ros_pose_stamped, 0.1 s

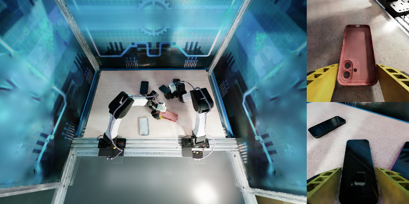R 455 -137 20, 60 53 -60, 65 -76 -2, 71. L 238 -75 19, -28 -69 -67, -94 34 4, 74. Camera -191 -5 972, 50 1 -87, 0 -100 -1
right_pose: {position: {x: 0.4549, y: -0.1372, z: 0.0204}, orientation: {x: -0.840, y: -0.304, z: -0.418, w: 0.162}}
right_gripper: {position: 0.0710}
left_pose: {position: {x: 0.2384, y: -0.0750, z: 0.0187}, orientation: {x: 0.531, y: -0.742, z: 0.219, w: 0.345}}
left_gripper: {position: 0.0738}

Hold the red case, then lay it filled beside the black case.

right_pose: {position: {x: 0.4395, y: -0.1416, z: 0.0985}, orientation: {x: -0.817, y: -0.294, z: -0.465, w: 0.173}}
right_gripper: {position: 0.0290}
left_pose: {position: {x: 0.2498, y: -0.0584, z: 0.0768}, orientation: {x: 0.474, y: -0.751, z: 0.235, w: 0.394}}
left_gripper: {position: 0.0320}
